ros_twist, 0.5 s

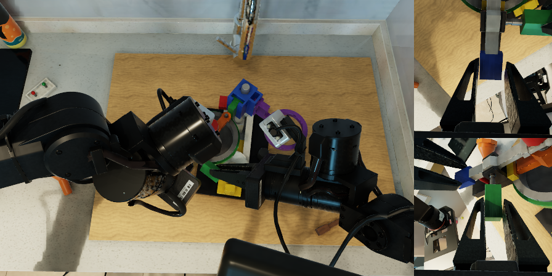R 328 77 198, 1 93 -36, 67 -28 -69, 15. L 304 148 215, 29 -9 -95, -37 -93 -2, 21. Camera 194 62 706, 34 10 -93, 27 -96 0

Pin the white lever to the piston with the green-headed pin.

right_twist: {linear: {x: 0.008, y: 0.022, z: 0.001}, angular: {x: 0.00, y: 0.00, z: 0.00}}
right_gripper: {position: 0.000}
left_twist: {linear: {x: 0.000, y: -0.002, z: 0.000}, angular: {x: 0.00, y: 0.00, z: 0.00}}
left_gripper: {position: 0.009}
